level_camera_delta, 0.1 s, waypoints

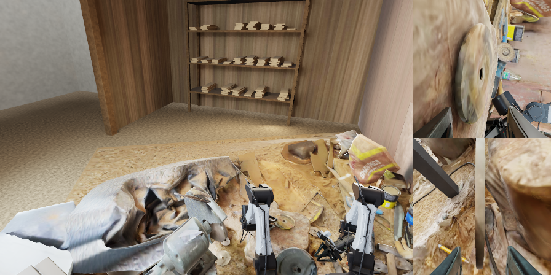R 554 1015 798, -86 50 -11, 12 40 91, 37. L 374 968 978, 91 26 34, 25 -97 7, 45. Camera 998, 0 41 91, 100 0 0

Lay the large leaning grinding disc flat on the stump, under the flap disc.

R500499499500500500499 L500501500499499501499
